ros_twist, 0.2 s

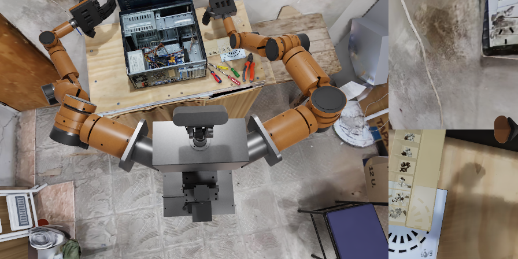R 758 -102 120, 8 27 -96, -91 40 4, 150, tips -94 -46 167, -184 -207 116, -160 -231 111, -37 -91 42, -18 -109 36. L 764 566 187, 76 47 -45, 65 -56 51, 151, tips -93 46 167, -183 208 115, -159 231 112, -36 90 44, -18 109 35. Camera -262 22 1280, 27 0 -96, -4 -100 -1

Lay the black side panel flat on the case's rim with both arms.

right_twist: {linear: {x: 0.004, y: -0.011, z: -0.008}, angular: {x: 0.00, y: 0.00, z: 0.00}}
right_gripper: {position: 0.150}
right_thumb: {thumb_x: 0.000, thumb_y: 0.000, thumb_z: 0.000}
right_index: {index_x: 0.000, index_y: 0.000, index_z: 0.000}
right_middle: {middle_x: 0.000, middle_y: 0.000, middle_z: 0.000}
right_ring: {ring_x: 0.000, ring_y: 0.000, ring_z: 0.000}
right_little: {little_x: 0.000, little_y: 0.000, little_z: 0.000}
left_twist: {linear: {x: 0.022, y: -0.056, z: -0.002}, angular: {x: 0.00, y: 0.00, z: 0.00}}
left_gripper: {position: 0.151}
left_thumb: {thumb_x: 0.000, thumb_y: 0.000, thumb_z: 0.000}
left_index: {index_x: 0.000, index_y: 0.000, index_z: 0.000}
left_middle: {middle_x: 0.000, middle_y: 0.000, middle_z: 0.000}
left_ring: {ring_x: 0.000, ring_y: 0.000, ring_z: 0.000}
left_little: {little_x: 0.000, little_y: 0.000, little_z: 0.000}
